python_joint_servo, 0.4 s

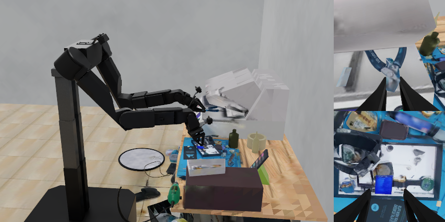R joints -42 -4 23 -47 -12 3 66, 603 -44 49, 35 13 -93, 38 -93 1, 50. L joints 26 0 -3 76 2 0 -41, 617 184 147, 88 -4 -48, -4 -100 0, 19. Camera 625 -1760 846, -11 93 -34, 99 11 0
right.servo_j([-0.742, -0.062, 0.400, -0.819, -0.212, 0.044, 1.156])
right.gripper.move(0.050)
left.servo_j([0.459, -0.008, -0.061, 1.334, 0.030, 0.003, -0.723])
left.gripper.move(0.019)

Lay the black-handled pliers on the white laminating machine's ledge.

right.servo_j([-0.744, -0.069, 0.406, -0.811, -0.215, 0.051, 1.155])
right.gripper.move(0.051)
left.servo_j([0.487, -0.026, -0.087, 1.241, 0.055, 0.027, -0.682])
left.gripper.move(0.007)
